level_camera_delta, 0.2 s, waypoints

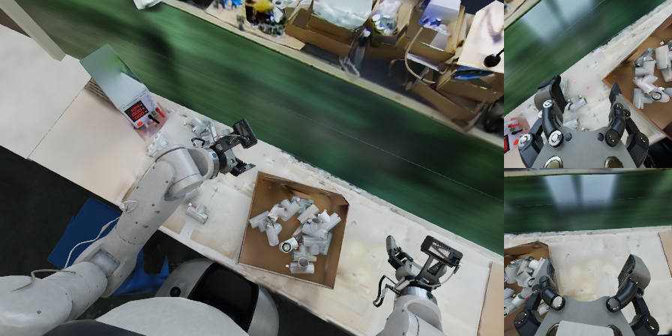R 419 709 1, 42 58 69, 86 -1 -51, 121. L -21 717 269, 57 70 43, 50 12 -86, 79. Camera 916, 0 95 30, 100 0 0

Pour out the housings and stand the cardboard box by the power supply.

R530501477500507500500 L529506492499512505491
